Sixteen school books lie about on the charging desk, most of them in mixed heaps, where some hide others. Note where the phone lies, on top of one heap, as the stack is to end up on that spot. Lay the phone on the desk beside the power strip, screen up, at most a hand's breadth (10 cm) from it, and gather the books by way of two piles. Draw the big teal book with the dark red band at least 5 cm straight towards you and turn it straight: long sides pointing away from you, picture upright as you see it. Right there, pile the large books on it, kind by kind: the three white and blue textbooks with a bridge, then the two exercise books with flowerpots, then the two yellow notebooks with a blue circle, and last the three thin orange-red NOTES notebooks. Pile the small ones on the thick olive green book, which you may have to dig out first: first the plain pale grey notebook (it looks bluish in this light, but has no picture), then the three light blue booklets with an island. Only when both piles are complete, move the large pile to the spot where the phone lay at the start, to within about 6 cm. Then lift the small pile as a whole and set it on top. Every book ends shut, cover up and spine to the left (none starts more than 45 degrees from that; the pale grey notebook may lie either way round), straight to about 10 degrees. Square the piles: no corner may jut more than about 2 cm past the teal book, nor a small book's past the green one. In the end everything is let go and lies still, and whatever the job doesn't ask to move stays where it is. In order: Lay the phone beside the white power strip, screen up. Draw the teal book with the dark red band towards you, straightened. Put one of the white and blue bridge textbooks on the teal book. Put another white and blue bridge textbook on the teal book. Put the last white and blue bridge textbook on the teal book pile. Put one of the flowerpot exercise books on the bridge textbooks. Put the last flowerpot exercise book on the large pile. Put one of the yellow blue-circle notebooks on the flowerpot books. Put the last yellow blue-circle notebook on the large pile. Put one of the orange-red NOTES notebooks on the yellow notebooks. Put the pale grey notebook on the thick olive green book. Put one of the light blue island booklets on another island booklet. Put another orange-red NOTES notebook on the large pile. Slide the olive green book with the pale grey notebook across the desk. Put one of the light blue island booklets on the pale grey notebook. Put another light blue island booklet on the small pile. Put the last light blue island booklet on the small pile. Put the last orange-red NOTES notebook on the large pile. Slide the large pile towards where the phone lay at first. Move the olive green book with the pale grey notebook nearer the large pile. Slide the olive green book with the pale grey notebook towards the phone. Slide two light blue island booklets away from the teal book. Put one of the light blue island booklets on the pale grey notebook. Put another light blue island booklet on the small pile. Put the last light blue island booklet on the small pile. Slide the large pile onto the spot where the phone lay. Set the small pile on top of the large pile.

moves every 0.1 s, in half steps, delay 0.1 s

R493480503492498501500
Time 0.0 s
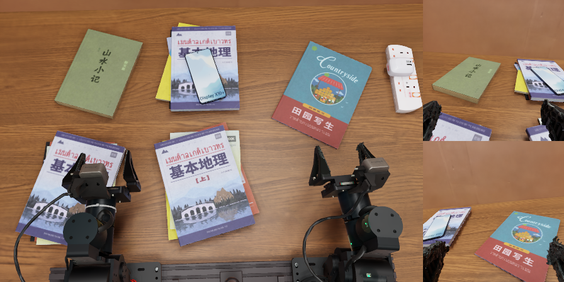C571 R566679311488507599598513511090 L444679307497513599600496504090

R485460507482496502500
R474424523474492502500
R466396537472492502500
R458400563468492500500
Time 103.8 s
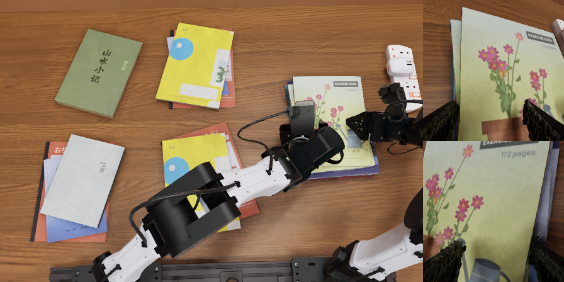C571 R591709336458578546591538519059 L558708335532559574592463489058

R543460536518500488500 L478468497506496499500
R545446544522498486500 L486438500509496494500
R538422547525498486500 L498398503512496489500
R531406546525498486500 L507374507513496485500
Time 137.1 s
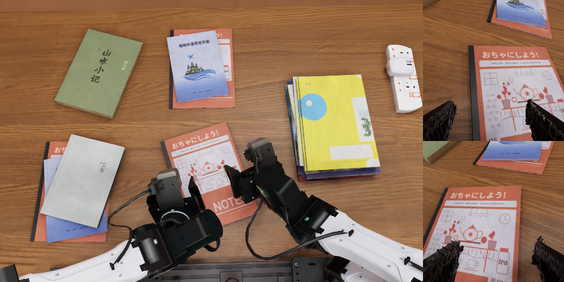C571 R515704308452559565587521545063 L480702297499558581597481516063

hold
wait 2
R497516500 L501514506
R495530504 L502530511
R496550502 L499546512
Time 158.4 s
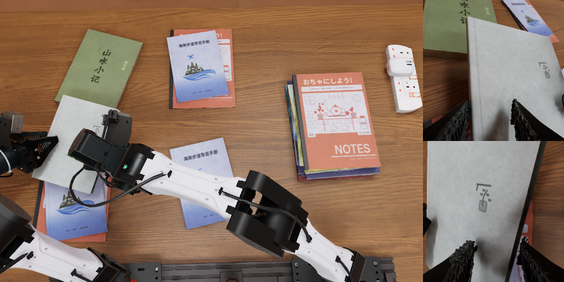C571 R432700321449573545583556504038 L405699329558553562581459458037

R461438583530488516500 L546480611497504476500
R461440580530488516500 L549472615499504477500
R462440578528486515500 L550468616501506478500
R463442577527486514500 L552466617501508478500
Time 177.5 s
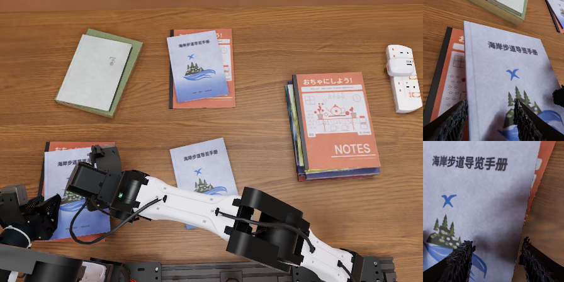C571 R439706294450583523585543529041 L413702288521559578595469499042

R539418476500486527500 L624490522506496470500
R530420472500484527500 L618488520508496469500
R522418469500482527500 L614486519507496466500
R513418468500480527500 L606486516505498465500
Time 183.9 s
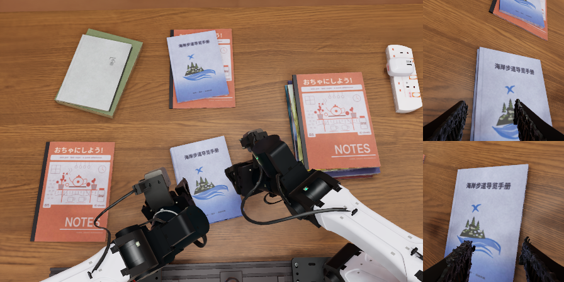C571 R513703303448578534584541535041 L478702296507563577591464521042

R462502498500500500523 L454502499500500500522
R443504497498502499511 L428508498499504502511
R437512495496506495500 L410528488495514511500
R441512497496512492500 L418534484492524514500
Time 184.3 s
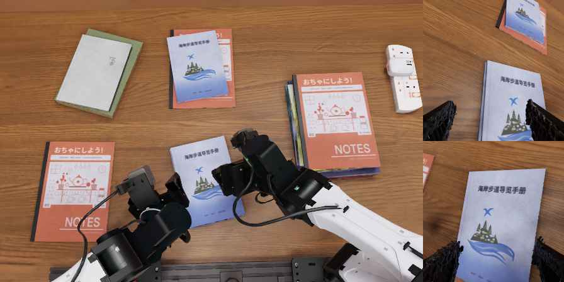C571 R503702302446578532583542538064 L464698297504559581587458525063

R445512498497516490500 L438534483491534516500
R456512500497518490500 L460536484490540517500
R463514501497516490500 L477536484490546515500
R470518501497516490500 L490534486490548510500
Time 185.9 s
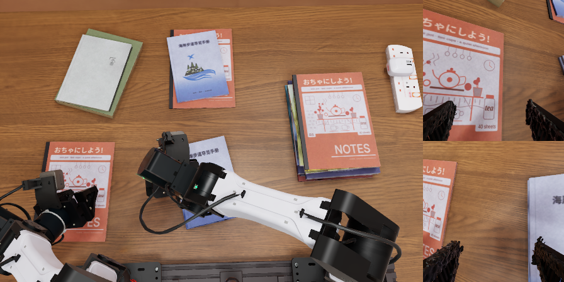C571 R465702300462586534592534519064 L418705292529567568593464496063

R411522494498522486500 L380482511530544524500
R416520494498520489500 L381486512529538525500
R420520495501518491500 L387488511527530524500
R441520497502514494500 L414490508523520516500
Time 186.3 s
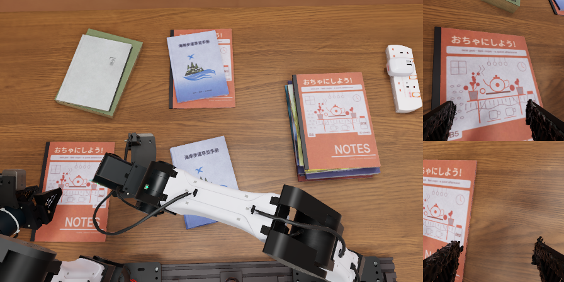C571 R451702299467588534595530513064 L400704293535565567593470480063

R453522497503510495500 L432494506519512511500
R481524496505506493500 L465496505515508506500
R495526497503506492500 L484496506514504505500
R505526496504504491500 L497498505512502501500
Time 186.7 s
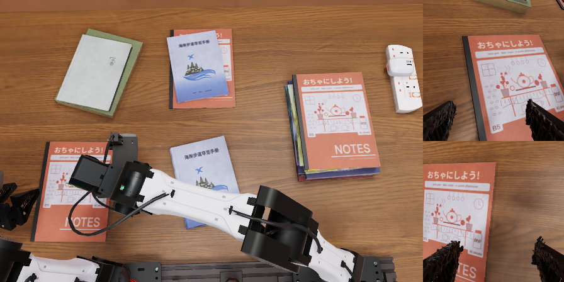C571 R445702299467588535594531510064 L392704293536565567593476474063

R505528496504504491500 L499498504511500498500
R506530495504502491500 L499498504511498498500
R506530495504502491500 L499498504510498497500
R506526495501502491500 L501496506510498497500
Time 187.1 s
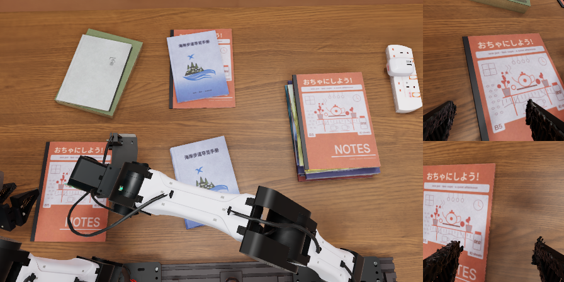C571 R445703299469588536595530510064 L391704293535564568594477473063

R507516497 L501496506507498497500
R503506500 L502496504506500499500
hold
R497496500
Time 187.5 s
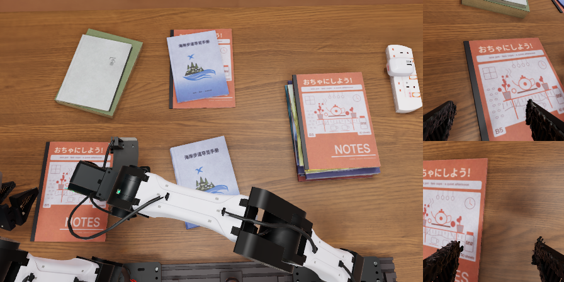C571 R446706299472589537596527509064 L391703293536562570593477473063

hold
L503504500
L503504500
L503502500
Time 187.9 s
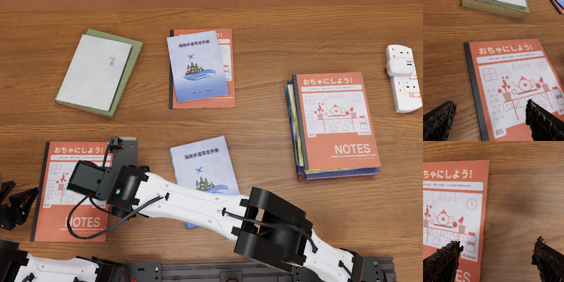C571 R445705299471589537596527509064 L391703293536561570593477473063

L508524489
L513544478
L517562473500498497500
L516568474
L512558484
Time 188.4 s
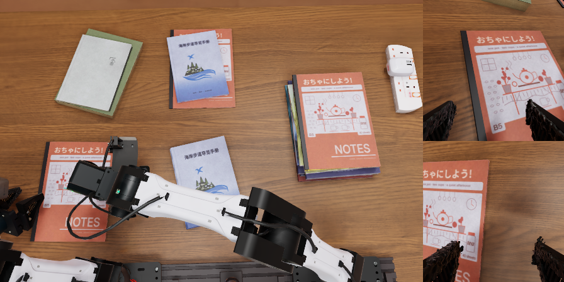C571 R445705299472589537596527509064 L393711290535561571594476474063

L510548490
L506534495
L505524496
L505520496
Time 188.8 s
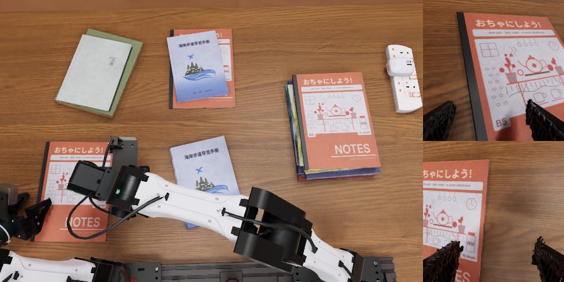C571 R445705299472589537596527509064 L394718289535560572593476474063

L502520497
L505520496
L507520497
L507514497
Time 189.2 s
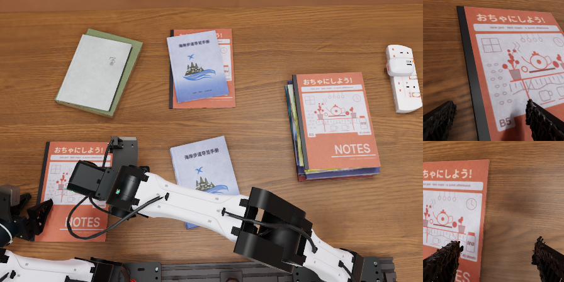C571 R445705299472589537596527509064 L393719290535560572594477474063

L508514496
L509514494494502498500
L509512494494502498500
L509514494494502498500
L509514494494502498500
L509512494494502498500
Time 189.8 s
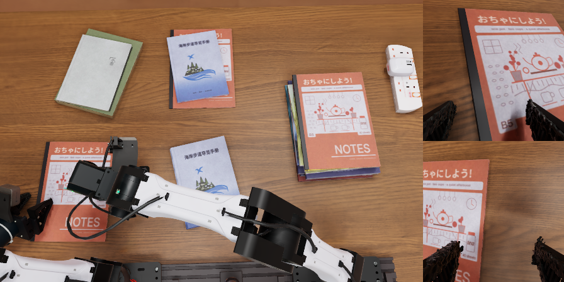C571 R445705299471589536596527509064 L393720290535559573594478474063

L507512493492502497500
L507512493492502497500
L507512493494502498500
L506510495494502498500
L507510493494502498500
L507510493494502498500
L506510495494502498500
L506510495494502498500
L506510495494502498500
L506510495494502498500
L507510493494502498500
L506510495494502498500
L506510495494500498500
L511506495494500498500
L515504496494502498500
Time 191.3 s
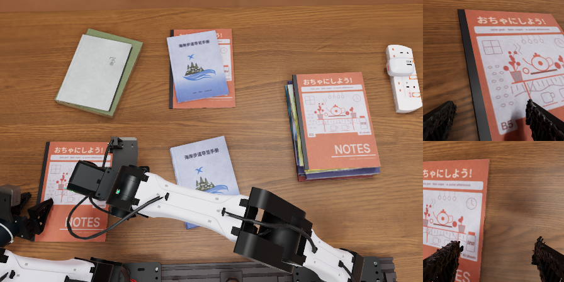C571 R445705299471589536596527509064 L393720290534558574594478473063

L520502497493502500500
L524502497492502501500
L530502499492500501500
L533502501491500499500
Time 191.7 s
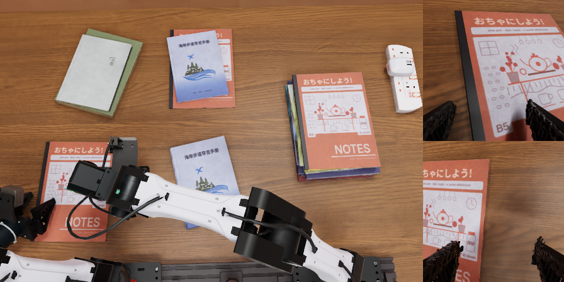C571 R445705299471589536596527509064 L395720290533558574594481473063

L539502503491500496500
L538502505491500496500
L541502504492502494500
L543502506490502493500
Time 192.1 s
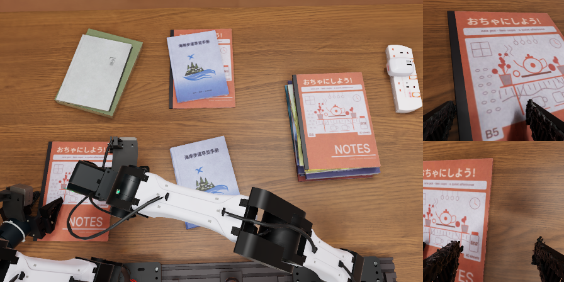C571 R445705299471589536596527509064 L400720291533559574594481473063

L543502506492500494500
L543502506491500496500
L544502504490500493500
L543502506490500493500
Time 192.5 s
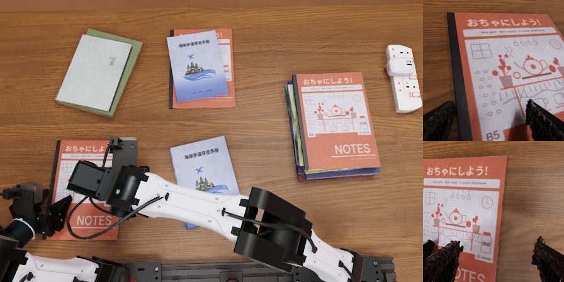C571 R445705299471589536596527509064 L406720293533558574594481473063

L539504503492500494500
L539502503492498494500
L533504501490498493500
L532502500490500493500
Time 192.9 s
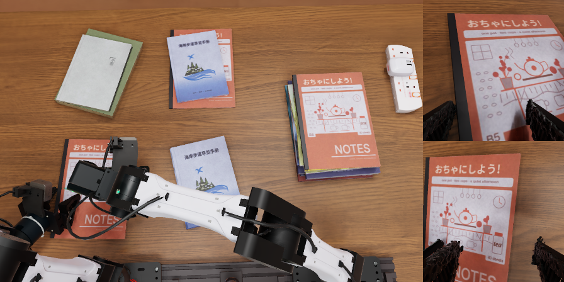C571 R445705299471589536596527509064 L411720294533558574594481473063

L521502498490500493500
L517500497490500493500
L503490495491500496500
L496482492491500496500
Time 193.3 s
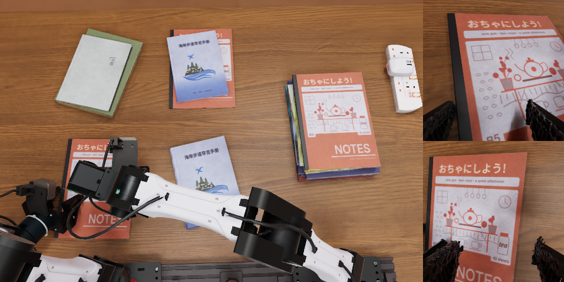C571 R445705299471589536596527509064 L412720294535558573594478473063

L486466492493500500500
L475452497497500505500
L472436505502500511500
L466418513508500516500
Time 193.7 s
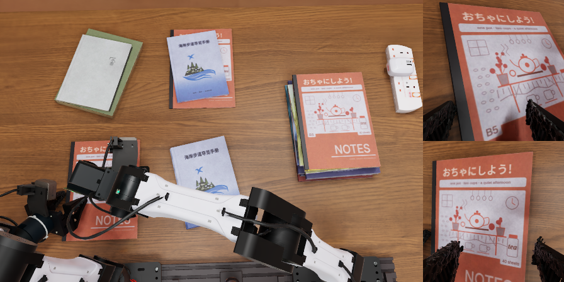C571 R445705299471589536596527509064 L415718290541563566591468474063

L463428518515498518500
L463446521517498517500
L470460518516498512500
L473460518516498512500
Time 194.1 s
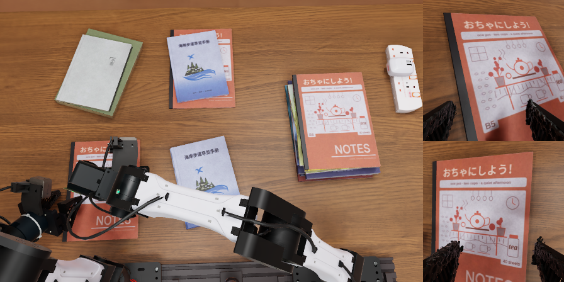C571 R445705299471589536596527509064 L414713290539564566592470474063

L472460519516498512500
L472460519516498512500
L477466518515498510500
L488474514513498506500
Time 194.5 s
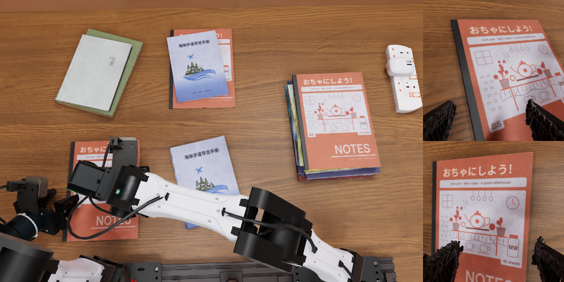C571 R445705299471589536596527509064 L411710292536563569593475474063

L494484508509500501500
L497492505
L498498503
hold
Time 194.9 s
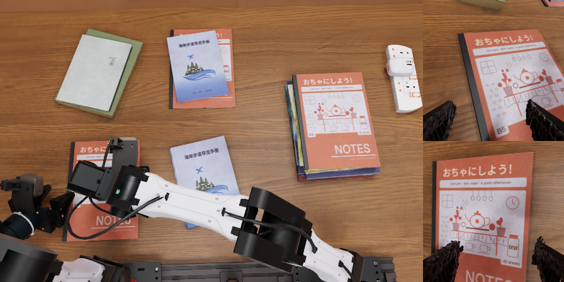C571 R445705299471589536596527509064 L410708293535561571593477473063

hold
L501504498
L501504498
L501504498
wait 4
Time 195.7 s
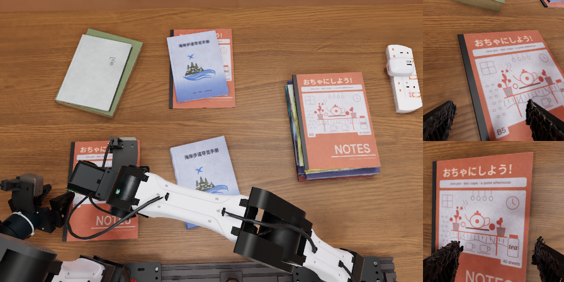C571 R445705299471589536596527509064 L410708293536561571593477473063

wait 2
R506524495498500499500 L512512494500492500500
R512546489496498495500 L525522488503484500500
R519568487495498494500 L535536485503480495500
R523582485493498490500 L532538489504480491500
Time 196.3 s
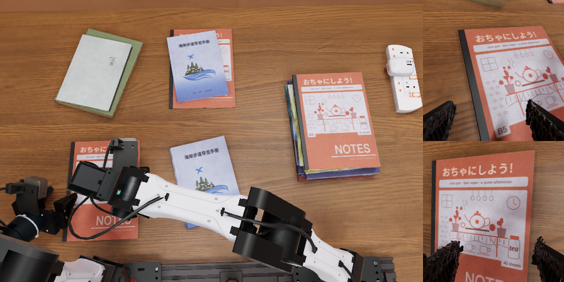C571 R445708298471589536596528509064 L412712291531561573595480477063

R519578487494498491500 L522534493504484488500
R514568490496498492500 L520528497502490487500
R513550492 L517524497499494487500
R510538493 L517520497500496490500
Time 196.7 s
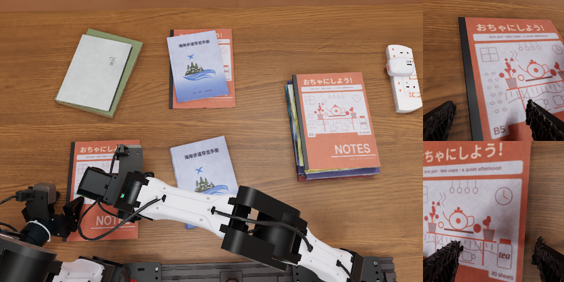C571 R447718297473590534596525509064 L413717291528560575596480481063

R512532494 L516518499501496491500
R512532494 L516518499501496491500
R512534494 L516516499500496490500
R512536494 L516516499500496490500
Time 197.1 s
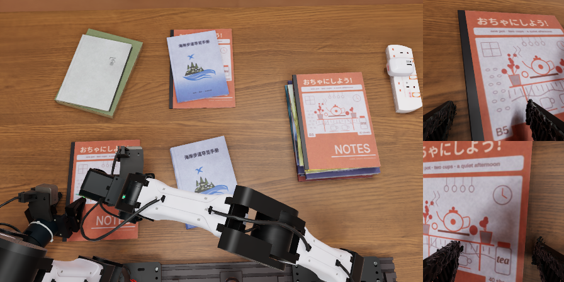C571 R446720297473590534596526509064 L413720291527558577596480481063

R512532494 L518516495499496492500
R513526495 L519514494494498491500
R512520494 L520514489493498490500
R512518494 L519516491491498491500
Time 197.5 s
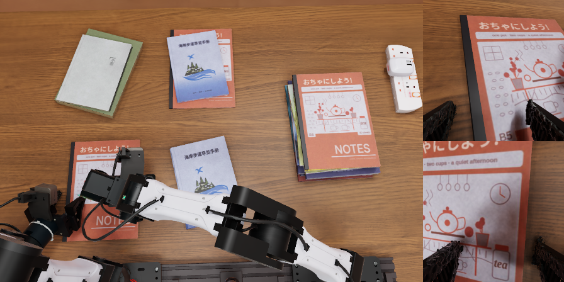C571 R447721297473590534596525509064 L412720292527557578596480481063

R511518495 L517514490493498493500
R512518494 L517516490491498491500
R512516494 L519514491491498491500
R512516494 L514514490492498494500
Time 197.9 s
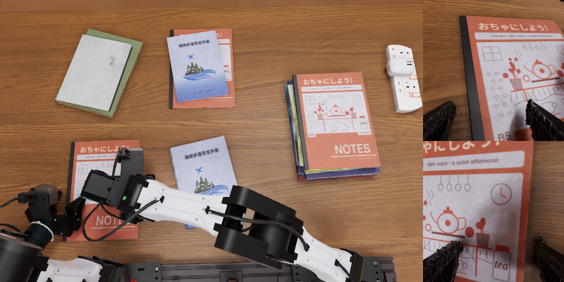C571 R446721297473590535596525510064 L413720292528556578596479481063

R512516494 L511514491492498494500
R512516494 L509514491491500496500
R512516494 L507514490491500499500
R512516494 L506514492491500499500
R512516494 L507514490491500499500
R512516494 L507514490491500499500
R512516494 L507514490491500499500
R512516494 L507514490490500497500
R512516494 L506514492490500497500
R512516494 L506514492491500499500
R512516494 L506514492491500499500
R498514489495502497500 L511516498487500498500
R485512482494502498500 L517518504484498498500
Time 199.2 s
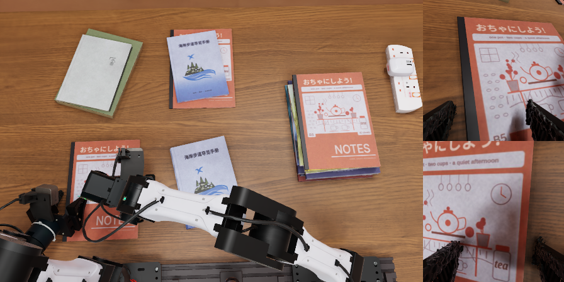C571 R446721297473590535596525510064 L414719292527555579596478482063

R473504479493502503500 L526516501483498493500
R467498474491500509500 L532516496485500487500
R468492475490498510500 L530516492486500488500
R466490476489498512500 L533516491488502486500
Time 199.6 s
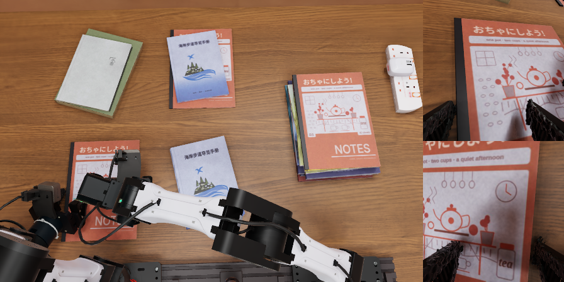C571 R445722296473590535596525510064 L415719294527555579596477483063

R464486475488498514500 L533514491489504488500
R460484474490498515500 L536516491489504488500
R460482474490496515500 L535514493489504488500
R461480472490496515500 L536512491489504488500
R458462473488496516500 L533500491489504488500
R457442474490496517500 L531492495490504490500
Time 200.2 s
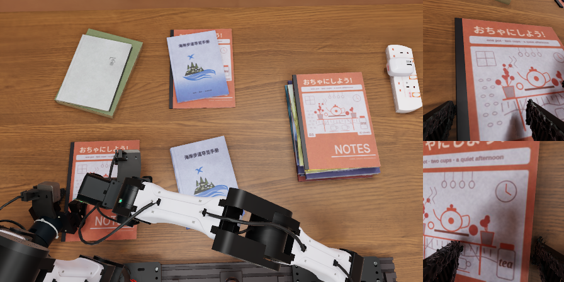C571 R445722296474590534597524510064 L415719293527556579596476484064

R451418475491496523500 L527478497493504493500
R443394480495496528500 L523466502497504493500
R440372485498498530500 L524448507503506495500
R436350487499498536500 L520428517511506495500
